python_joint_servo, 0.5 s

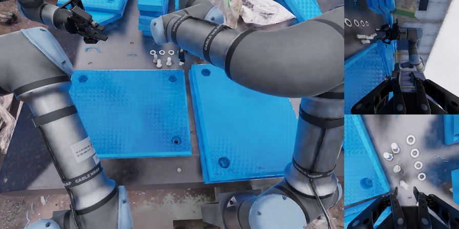R joints -67 -125 -84 -64 90 -46, 671 -147 49, -5 -3 -100, 93 -37 -4, 50. L joints -71 -149 -40 -173 47 89, 625 165 236, -47 -88 3, 5 0 100, 38. Camera 61 6 753, 41 -9 -91, -10 -99 5
right.servo_j([-1.178, -2.186, -1.470, -1.119, 1.563, -0.805])
right.gripper.move(0.050)
left.servo_j([-1.233, -2.593, -0.695, -3.024, 0.828, 1.546])
left.gripper.move(0.038)

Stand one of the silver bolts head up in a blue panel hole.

right.servo_j([-1.168, -2.185, -1.521, -1.070, 1.563, -0.796])
right.gripper.move(0.030)
